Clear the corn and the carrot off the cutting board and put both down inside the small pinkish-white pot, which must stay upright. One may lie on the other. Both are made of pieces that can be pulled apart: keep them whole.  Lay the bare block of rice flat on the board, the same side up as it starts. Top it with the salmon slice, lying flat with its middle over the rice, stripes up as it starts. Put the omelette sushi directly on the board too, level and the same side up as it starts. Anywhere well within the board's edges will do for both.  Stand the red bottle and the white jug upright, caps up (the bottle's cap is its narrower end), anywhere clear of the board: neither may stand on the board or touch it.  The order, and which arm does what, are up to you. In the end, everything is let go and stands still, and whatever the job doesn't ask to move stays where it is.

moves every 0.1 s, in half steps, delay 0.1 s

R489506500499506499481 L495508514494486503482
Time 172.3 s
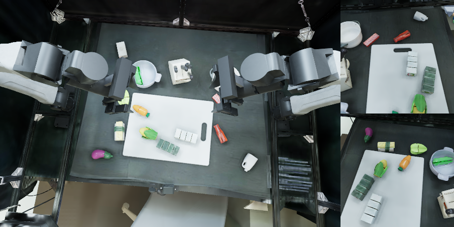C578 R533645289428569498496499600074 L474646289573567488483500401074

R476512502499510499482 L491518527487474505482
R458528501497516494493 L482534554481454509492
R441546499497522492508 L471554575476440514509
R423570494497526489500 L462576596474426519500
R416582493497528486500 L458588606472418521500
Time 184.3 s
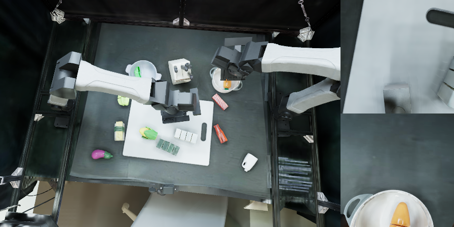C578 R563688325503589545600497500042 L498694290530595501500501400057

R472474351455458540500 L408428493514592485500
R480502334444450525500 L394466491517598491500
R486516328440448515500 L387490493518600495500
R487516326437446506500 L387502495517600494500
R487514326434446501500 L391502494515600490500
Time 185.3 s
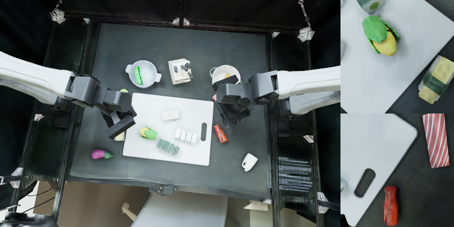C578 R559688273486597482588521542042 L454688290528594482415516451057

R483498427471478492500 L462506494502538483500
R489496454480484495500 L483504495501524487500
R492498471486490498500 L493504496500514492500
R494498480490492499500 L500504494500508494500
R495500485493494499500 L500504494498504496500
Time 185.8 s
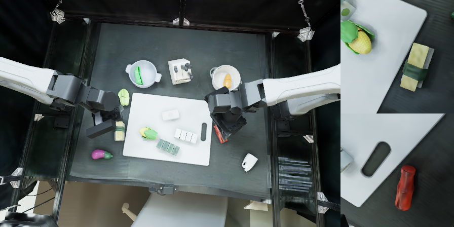C578 R558688264492595469585523547042 L448689290530593478408522467057

R495500485493494499500 L498504496
R495500487493494499500 L497504494
R495500487496494499500 L497502497
R497500492
R498498496
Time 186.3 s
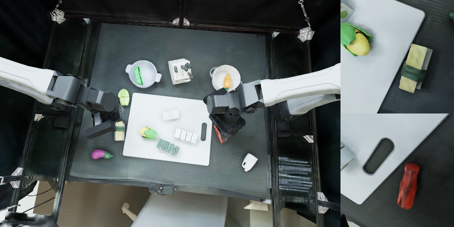C578 R557689262493594467584523549042 L448689290531592477408523468057

hold
hold
hold
R496512507500506494510 L498508485502508504500
R493522513500508489510 L500514467503514508500
R492540520499512480505 L499526439506526517500
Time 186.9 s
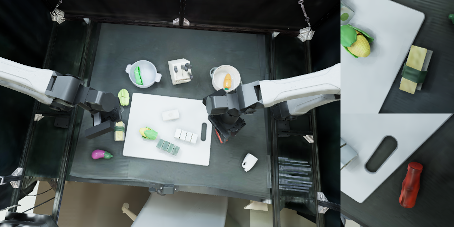C578 R557689262494594466584523549050 L448690288531592476407523470057

R488552527501514476500 L502536422509534522500
R490556526502514474500 L509534423511530521500
R489554520501512476500 L517530431511524518500
R493544513501508482500 L518528454509514514500
R493536510501506484500 L517528470509508514500
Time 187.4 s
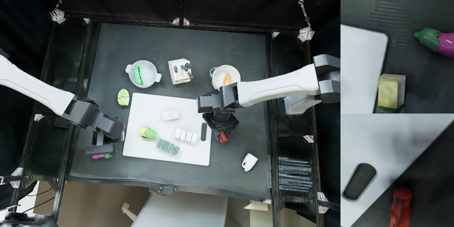C578 R556700265508594466589508545052 L446699275509597478401508492057

R496528507501504487500 L515522484507504510500
R495522506501504490500 L514518488506502508500
R500518506501504493500 L512512490504502507500
R500514506501504493500 L514508491
R500508506501504496500 L514502491
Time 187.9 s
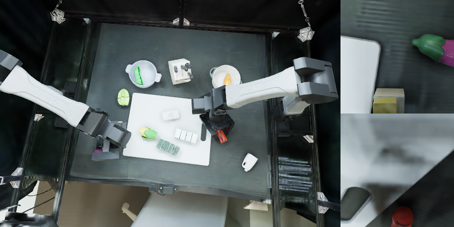C578 R555705265515593466590502544052 L446704273500598482400499496057

R500506506 L512496493
R500504506 L514494491
R500502506 L514494491
R500502506 L511496494
R500502506 L504498498
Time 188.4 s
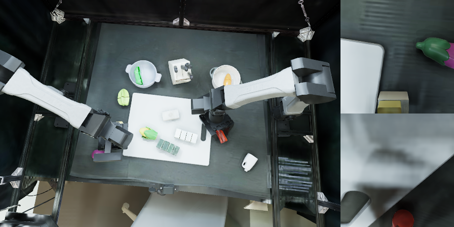C578 R555705266516593466590501544052 L448704272501598482400500496057

R502502504
hold
hold
hold
R504502501
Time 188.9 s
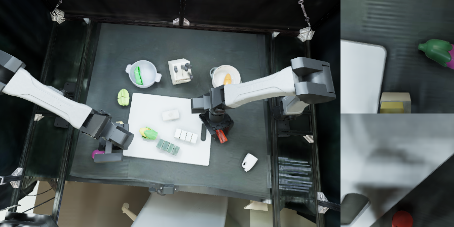C578 R555705266515593466590501543052 L448704272500598482400500496057

hold
hold
hold
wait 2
R504502501501500499460 L500500500501500501460
R501500501500500500460 L500500500501500501460
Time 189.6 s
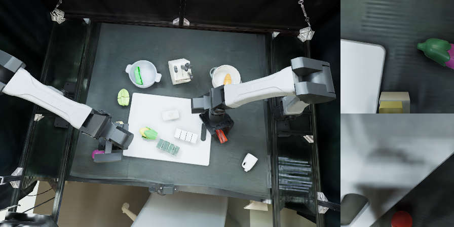C578 R555705266516593466591500542039 L448704272500598483400499496044

R501500501500500500470 L500500500500500500473
R500500500500500500487 L499500501500500500484
R500500500500500500489 L499500501500500500484
R500500500500500500489 L499500501500500500484
R499490504500502503489 L499496501500500497490
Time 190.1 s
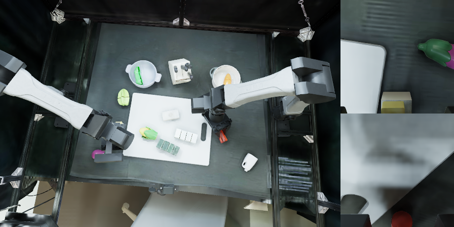C578 R555705266516593466591500542020 L448704272500599483400499496034

R496480507500502508490 L499492501498500496490
R485468519508502524490 L500478500495500490490
R473456529517498538490 L500466500492500485490
R465452525533486555490 L503452508491504481490
R462460517545474566490 L506446517491510478490
R469470510555468570490 L520454535495512482490
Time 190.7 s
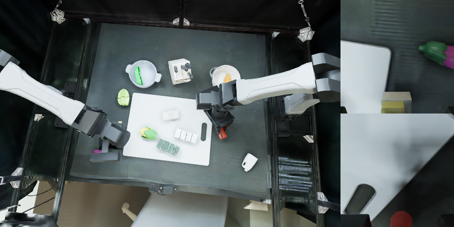C578 R553701270500597475589511543020 L449698271507597478400507498034

R472474501560464573490 L531462548500512486490
R468470503562466577490 L542478561505512494490
R462464503562470583490 L553480558507514496490
R460458501561474584490 L563484553507516498490
R463456498557480586490 L563492553507518501490
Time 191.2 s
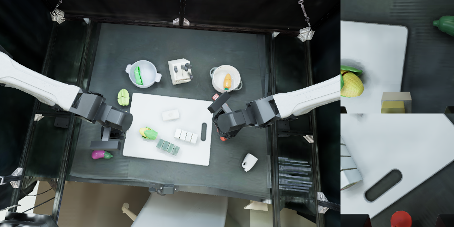C578 R554697268461592504567525570020 L457692281514597479401514502034

R467454497554486583490 L558502555506518505490
R472454495549490582490 L556508555504518507490
R476454494545496575490 L551514548503512508490
R481456491542498572490 L547520544502506507490
R485460489537502562490 L534528529500502511490
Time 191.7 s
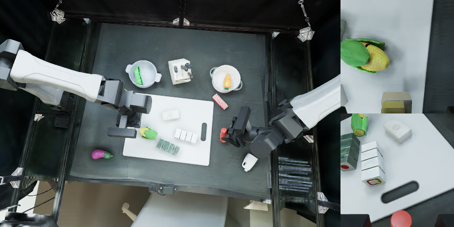C578 R554696265424562520542523588020 L469693292509598482401510509034

R490466488536504555490 L523534522499498513490
R496484477530498536490 L513534509499500513490
R506504464526490519490 L504532504499500510490
R506514470521490506490 L501524501497500509490
R502522477518492498490 L503518500497498506490
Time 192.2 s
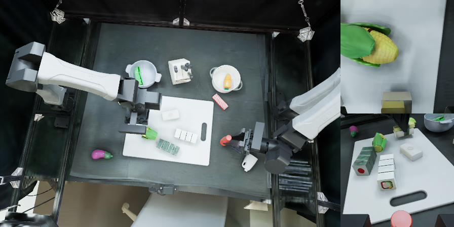C578 R556697261412539526532511594020 L472700296501599484400502509034

R495518487514498497490 L504514501
R494512486510498498490 L504510501497498503490
R492502482506498500490 L507506501
R495502482 L507504501
R498502482503494497490 L507502501
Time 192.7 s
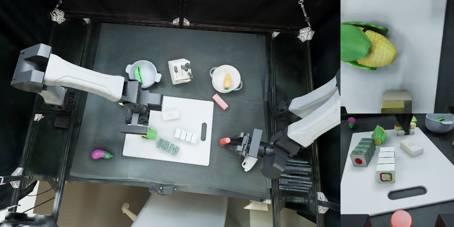C578 R556701261412538529532501595020 L472702295498599484400499509034

R499502483500494497490 L504500501
R499502483500494497490 L504500501
R499502483500494497490 L504500501
R499502483500494497490
R501502484498494496490
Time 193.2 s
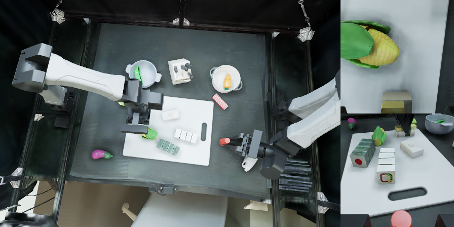C578 R555701260412537530532499595020 L472702296498598483400499508034

R501502484497496497490
R501502487497496497490
R501502490
R501502496
hold
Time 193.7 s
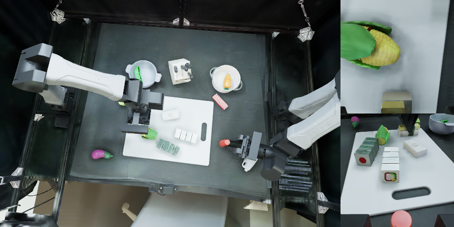C578 R555701259412538528530499595020 L473702296498598482400499508034

hold
R501502499499500499538 L500500500500500500524
R501502499499500499538 L500500500500500500524
R500500500500500500530 L500500500500500500521
R499494507503502503509
R502488507500502506500 L500494500
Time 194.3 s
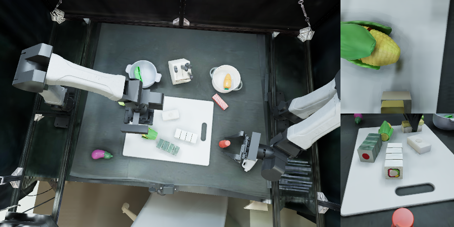C578 R556702257412541526528500596057 L473702296498598482400499508058

R503482506497500506500 L500490500500500497500
R516472504492494509500 L500476500500500492500
R526464505488490510500 L500464500500500486500
R549476515497474494500 L487446505499500483500
R565496525512462478500 L473436508499498483500
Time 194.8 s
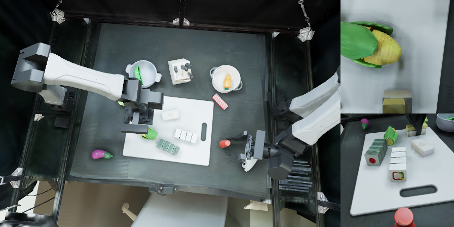C578 R559697256409539517522509597057 L473699295502598482400504508058

R578506534524448462500 L451440514500498489500
R586512540534438452500 L437450521500496494500
R589510539539434449500 L424462522500494500500
R591512541545432449500 L419468523501494501500
R580510528552434444500 L416472523501494501500
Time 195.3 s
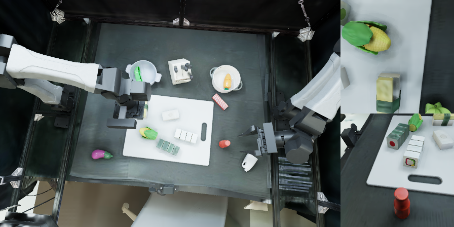C578 R572693259418557491489500599057 L465688299511598481401512505058

R571500512556436443500 L413476523501492501500
R562498498559438437500 L415478524501492501500
R556500492563440433500 L416480523500490500500
R553502490560444427500 L419482523501490499500
R551498490555446423500 L422484522501490496500
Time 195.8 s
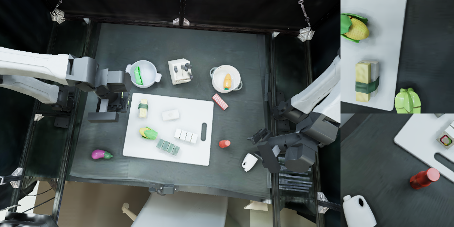C578 R582692255451587491449480584057 L452682303516597482401516500058

R539490482547452423500 L426488521501490496500
R532488475540456422500 L429490521501488493500
R525488477532462431500 L438492516501490493500
R519490480522470438500 L445496515501490493500
R515490490515478454500 L458500510501492496500
